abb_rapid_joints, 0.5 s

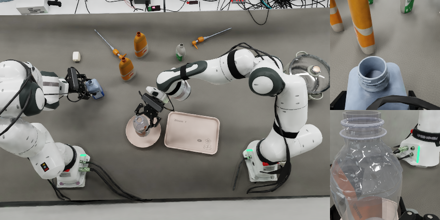R joints 17 47 47 -110 54 136 -131, 147 134 132, -70 59 -40, 64 77 1, 76. L joints -56 8 62 -155 -85 124 153, 397 408 90, 20 -75 -64, -97 -26 0, 89. Camera -150 16 1301, 31 -1 -95, -3 -100 0
T_ROB_R: MoveAbsJ [17.4,47.0,47.2,-109.9,54.2,136.2,-130.9], vmax, fine, tool0;
T_ROB_R: g_MoveTo 76.2;
T_ROB_L: MoveAbsJ [-56.3,8.1,61.5,-155.1,-85.2,124.0,153.4], vmax, fine, tool0;
T_ROB_L: g_MoveTo 88.7;

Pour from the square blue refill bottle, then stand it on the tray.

T_ROB_R: MoveAbsJ [15.0,45.0,47.2,-111.0,53.2,134.3,-130.4], vmax, fine, tool0;
T_ROB_R: g_MoveTo 88.8;
T_ROB_L: MoveAbsJ [-57.3,7.5,62.4,-154.8,-84.0,124.5,152.3], vmax, fine, tool0;
T_ROB_L: g_MoveTo 26.9;
